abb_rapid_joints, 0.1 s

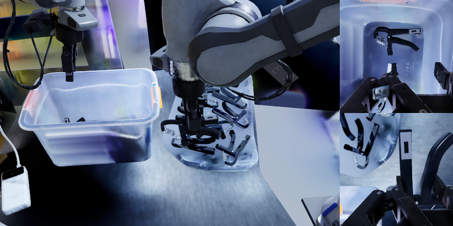R joints 25 -13 42 -134 6 119 -27, 176 -52 236, 1 -10 -100, -100 -1 -1, 46. L joints -28 -7 0 -129 8 112 56, 417 287 252, -7 19 -98, 100 6 -6, 57. Camera -319 49 725, 74 -7 -67, -9 -100 0
T_ROB_R: MoveAbsJ [24.9,-12.6,42.4,-134.0,6.3,119.4,-26.6], vmax, fine, tool0;
T_ROB_R: g_MoveTo 46.2;
T_ROB_L: MoveAbsJ [-28.3,-7.4,0.2,-129.2,8.3,112.3,56.2], vmax, fine, tool0;
T_ROB_L: g_MoveTo 56.8;

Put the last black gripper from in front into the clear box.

T_ROB_R: MoveAbsJ [22.3,-0.6,43.8,-119.6,-2.5,113.3,-20.8], vmax, fine, tool0;
T_ROB_R: g_MoveTo 5.9;
T_ROB_L: MoveAbsJ [-24.6,-8.0,7.0,-133.3,-0.2,124.1,72.6], vmax, fine, tool0;
T_ROB_L: g_MoveTo 56.3;
